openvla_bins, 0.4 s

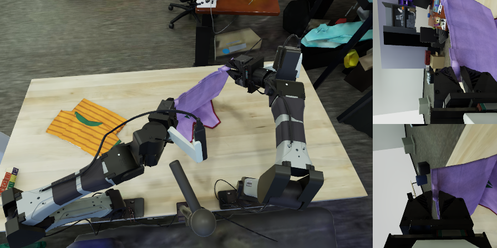R 150 -202 723, -57 -44 69, 23 73 65, 11. L -39 -62 648, 29 -73 62, 11 67 73, 12. Camera 851, -1 -48 -87

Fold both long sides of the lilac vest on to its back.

136 135 132 127 126 126 0 138 137 131 131 137 136 0
